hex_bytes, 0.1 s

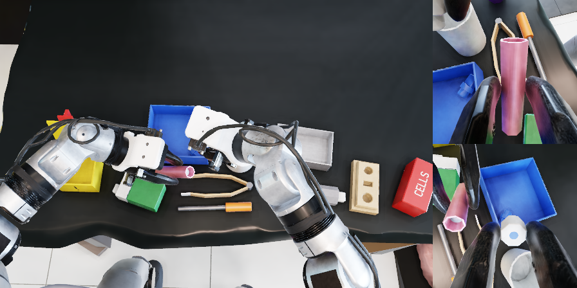R -16 604 253, -55 75 38, 38 -18 91, 19. L -75 655 217, 74 66 -9, -22 12 -97, 20. Camera 740, 0 92 38, 100 0 0

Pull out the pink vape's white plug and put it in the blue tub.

80D8358BC7B07BC80DE797E57F67CB80C7E37DFE0A
